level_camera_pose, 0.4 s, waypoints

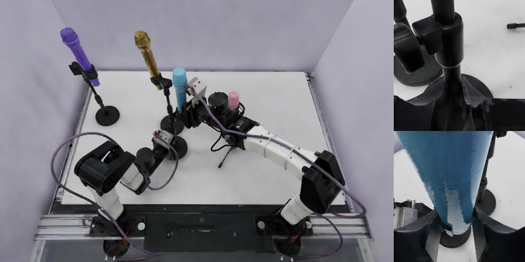R -54 699 496, -78 26 56, 60 10 79, 38. L -94 883 487, 52 9 85, 85 1 -52, 15. Camera 960, 0 86 51, 100 0 0
R487675374422526556560510579038 L476721372552509585585501448015

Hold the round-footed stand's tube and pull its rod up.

R485671375420520557559509580000 L476722372550512586586500450000
